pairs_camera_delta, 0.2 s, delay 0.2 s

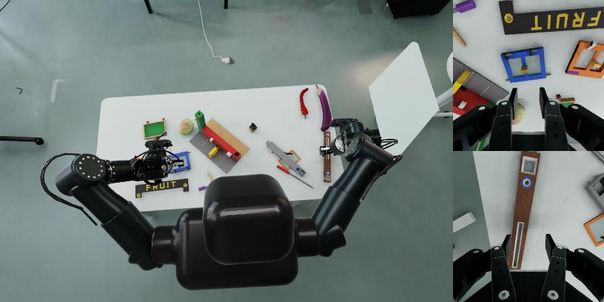R 467 12 1194, 1 25 97, -100 5 0, 51. L -236 51 1103, -2 -1 100, -100 6 -2, 32. Camera 1214, -1 -31 -95

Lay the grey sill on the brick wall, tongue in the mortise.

R: position x=-57 y=+6 z=-7 rotation rx=+9.4 ry=-6.1 rz=-12.7 grip=+1 | L: position x=+0 y=+0 z=+0 grip=-1
